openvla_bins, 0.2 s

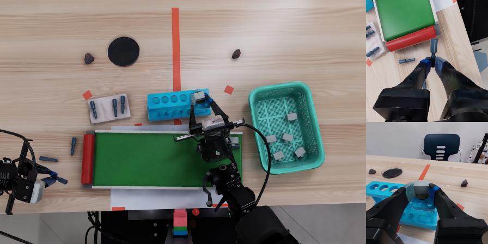R 40 -54 786, -27 -94 21, 96 -26 7, 23. L -302 127 770, 60 14 79, -28 96 5, 7. Camera 856, 1 -17 -99

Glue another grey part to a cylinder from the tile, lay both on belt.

128 128 127 129 126 128 35 128 128 128 128 128 128 0
